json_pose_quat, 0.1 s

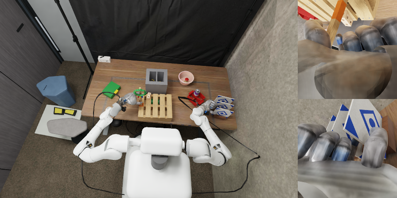R 434 -536 105, -23 -94 -26, -97 24 -1, 28, tips -48 -150 218, -49 -198 219, -19 -163 136, 2 -167 131, 22 -172 125. L 456 138 188, 3 -74 -67, 100 3 2, 40, tips -44 138 216, -46 201 218, -11 152 137, 10 155 132, 31 158 127. Camera -179 42 1379, 48 2 -88, 6 -100 1
{"right": {"position": [0.434, -0.536, 0.105], "rotation": [0.478, 0.487, -0.625, 0.379], "gripper": 0.028, "thumb": [-0.048, -0.150, 0.218], "index": [-0.049, -0.198, 0.219], "middle": [-0.019, -0.163, 0.136], "ring": [0.002, -0.167, 0.131], "little": [0.022, -0.172, 0.125]}, "left": {"position": [0.456, 0.138, 0.188], "rotation": [0.298, 0.639, 0.652, -0.278], "gripper": 0.040, "thumb": [-0.044, 0.138, 0.216], "index": [-0.046, 0.201, 0.218], "middle": [-0.011, 0.152, 0.137], "ring": [0.010, 0.155, 0.132], "little": [0.031, 0.158, 0.127]}}

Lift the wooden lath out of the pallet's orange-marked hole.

{"right": {"gripper": 0.030}, "left": {"position": [0.457, 0.138, 0.187], "rotation": [0.299, 0.638, 0.652, -0.279], "gripper": 0.037}}
